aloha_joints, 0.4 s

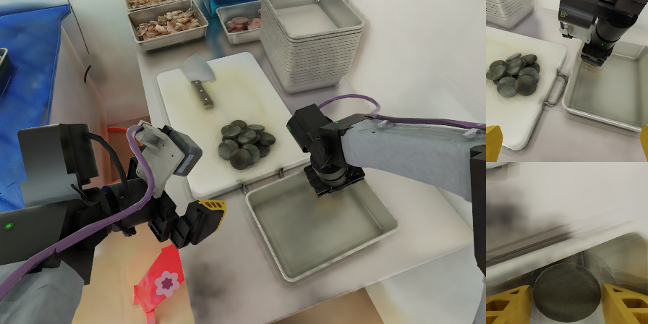R joints 28 115 77 -43 27 9, 383 -113 30, 33 -34 -88, 22 -88 43, 44. L joints 14 54 46 -42 51 42, 254 158 218, 57 -67 -48, -75 -66 3, 93. Camera 27 81 593, 58 3 -81, 3 -100 -1
[0.237, 0.943, 0.804, -0.738, 0.898, 0.727, 1.00, 0.486, 2.014, 1.340, -0.752, 0.474, 0.149, 0.47]

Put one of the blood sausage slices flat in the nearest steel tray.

[0.237, 0.943, 0.804, -0.738, 0.898, 0.727, 1.00, 0.485, 2.017, 1.345, -0.738, 0.489, 0.157, 0.42]
